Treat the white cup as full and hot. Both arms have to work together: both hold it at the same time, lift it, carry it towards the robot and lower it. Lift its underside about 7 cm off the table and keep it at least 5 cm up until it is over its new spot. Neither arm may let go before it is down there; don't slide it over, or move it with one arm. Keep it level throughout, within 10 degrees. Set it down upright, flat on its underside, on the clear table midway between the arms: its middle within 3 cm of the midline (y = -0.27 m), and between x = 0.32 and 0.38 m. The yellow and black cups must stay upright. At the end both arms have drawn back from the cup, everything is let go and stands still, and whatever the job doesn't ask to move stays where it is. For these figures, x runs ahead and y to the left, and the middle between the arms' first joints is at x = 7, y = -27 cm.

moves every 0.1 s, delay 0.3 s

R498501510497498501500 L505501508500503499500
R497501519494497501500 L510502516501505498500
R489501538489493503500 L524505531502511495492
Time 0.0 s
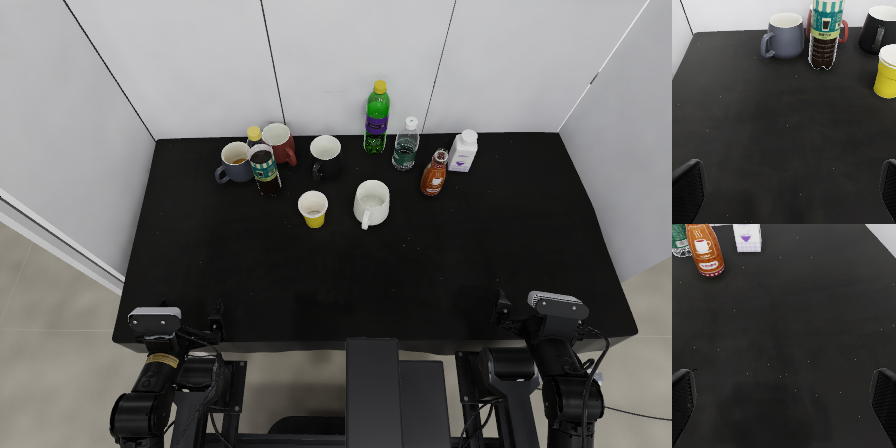C562 R587686309511554583599503485099 L430685306501549587600501498099

R482499551485491504500 L536507542504516493492
R471496560484489505500 L548510546505521490478
R463494562485488505500 L554511545506523488482
R456495560486490504500 L559513540504522488474
R454497558488492502500 L560513537501520489482
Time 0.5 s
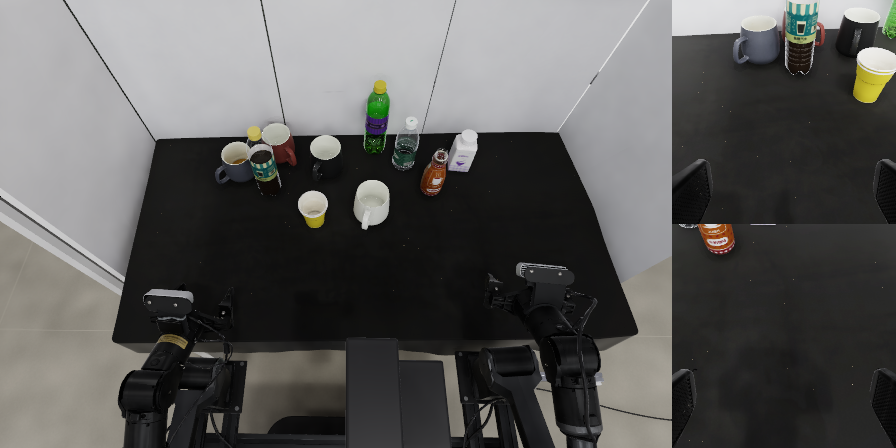C562 R583688320503568573600504492099 L437688316513549586599497486088

R449499554489494501500 L562514533499515493474
R447501552490494500500 L562515531498512496482
R445503550492495499500 L562516528498507499480
R444505548494496498500 L563514528499504500487
R443509546495497497500 L562512529503499502494
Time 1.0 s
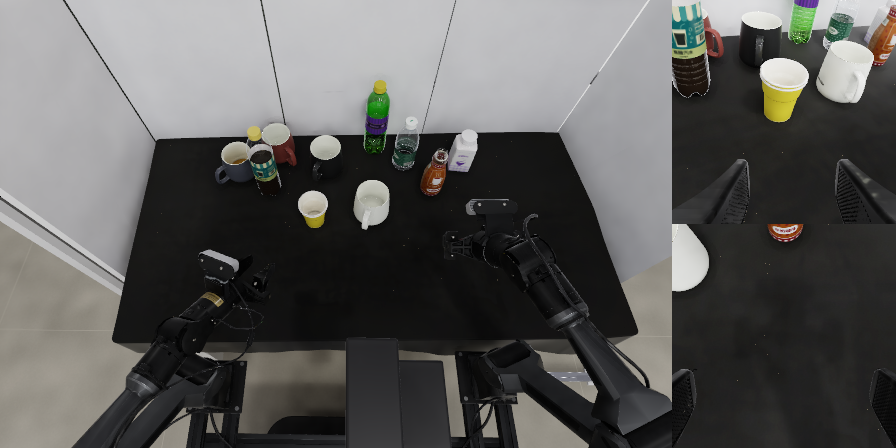C562 R563688342491583554600508505099 L461696332546546576588484456045

R443510545496498497500 L562514528505496503500
R445515544497498496500 L560516529508492505500
R447519543497499495500 L560517529509490505500
R454522540498500495500 L553516530511487505500
R461524536499500495500 L546515529512486505500
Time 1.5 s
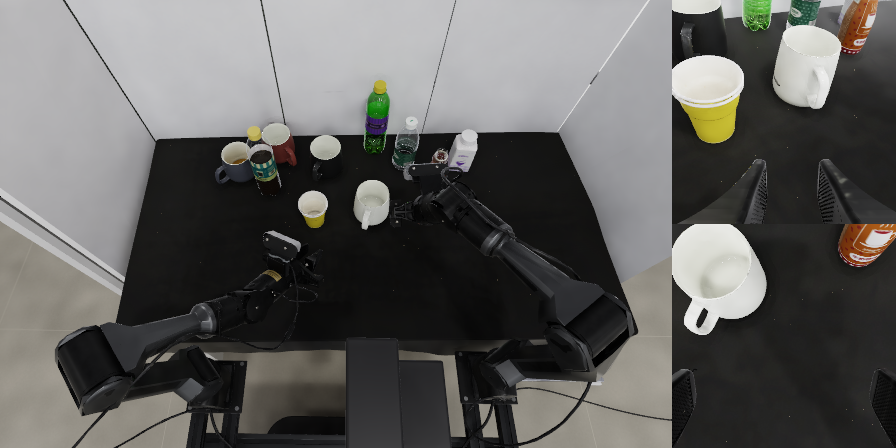C562 R536694362492590544599504510099 L490706345547549573587487452028

R474520528499500496500 L532511523510488504500
R483515521500500497500 L521508518508490503500
R492507512 L510503511505493502500
R497501506 L504500506503496501500
R499498504 L502499502
